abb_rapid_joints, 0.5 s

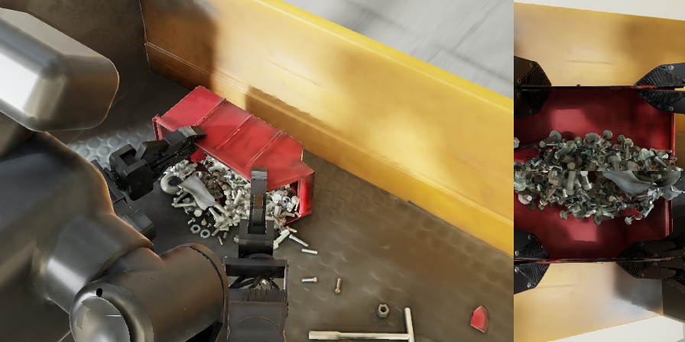R joints 32 -22 6 -125 77 -19 -3, 368 -70 131, 81 58 -3, 4 0 100, 3. L joints 26 29 -41 -127 -89 34 4, 367 70 131, 97 -23 -3, -3 0 -100, 3. Camera -128 -453 1012, 46 36 -81, 62 -79 0
T_ROB_R: MoveAbsJ [32.1,-22.1,5.9,-125.4,77.1,-19.0,-3.1], vmax, fine, tool0;
T_ROB_R: g_MoveTo 2.6;
T_ROB_L: MoveAbsJ [26.2,29.0,-41.2,-127.5,-88.8,34.5,4.2], vmax, fine, tool0;
T_ROB_L: g_MoveTo 3.1;

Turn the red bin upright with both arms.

T_ROB_R: MoveAbsJ [25.1,-21.9,5.1,-129.5,65.3,-17.2,18.2], vmax, fine, tool0;
T_ROB_R: g_MoveTo 0.0;
T_ROB_L: MoveAbsJ [20.2,28.0,-39.1,-135.1,-88.3,32.9,-18.7], vmax, fine, tool0;
T_ROB_L: g_MoveTo 0.0;
